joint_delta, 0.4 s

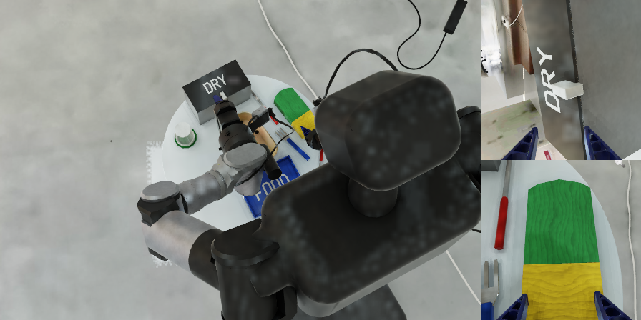R joints 4 -35 46 -109 29 43 -26, 313 -165 51, 74 11 -67, 15 -99 0, 52. L joints -50 32 -88 -92 -24 68 74, 463 57 128, 85 -15 -50, -49 9 -87, 37. Camera -32 246 1377, 25 -13 -96, -47 -89 0

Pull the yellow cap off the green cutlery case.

R496511498532510480509537 L500500500500500500500501
